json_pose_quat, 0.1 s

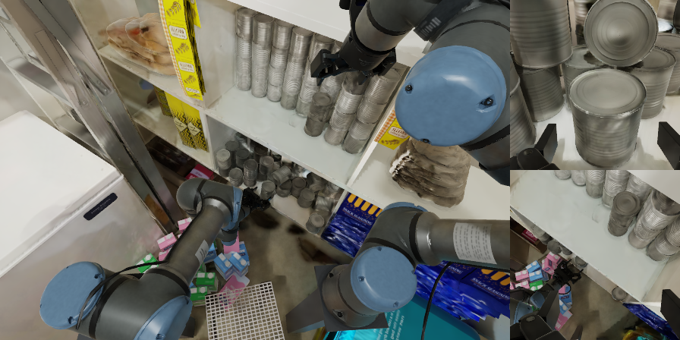R 371 -239 423, 47 -2 -88, 0 -100 3, 88. L 567 -140 -409, 69 -63 -37, -68 -74 -1, 88. Camera -104 -16 767, 57 -6 -82, -5 -100 4
{"right": {"position": [0.371, -0.239, 0.423], "rotation": [0.013, 0.969, 0.002, 0.245], "gripper": 0.088}, "left": {"position": [0.567, -0.140, -0.409], "rotation": [0.201, 0.772, -0.302, 0.523], "gripper": 0.088}}

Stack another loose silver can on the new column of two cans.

{"left": {"position": [0.572, -0.145, -0.415], "rotation": [0.201, 0.773, -0.301, 0.521]}}
